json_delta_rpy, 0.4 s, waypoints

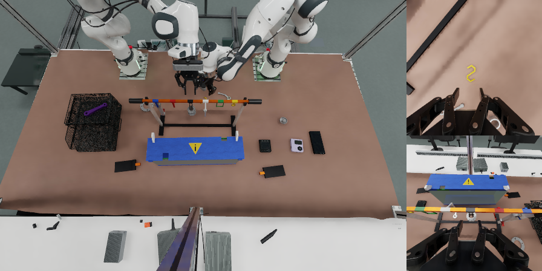R 409 -38 341, 53 0 -85, 1 -100 0, 44. L 228 51 75, 6 -1 -100, -75 -66 -3, 57. Camera 868 27 1050, -31 0 -95, -1 100 0

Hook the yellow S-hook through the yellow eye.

{"right": {"position": {"x": 0.1, "y": 0.1, "z": 0.3}, "rotation": {"roll": 0.1, "pitch": 0.0, "yaw": 0.0}}, "left": {"position": {"x": 4.2, "y": -6.9, "z": -8.1}, "rotation": {"roll": 0.9, "pitch": 3.2, "yaw": -1.7}, "grip": 0.65}}
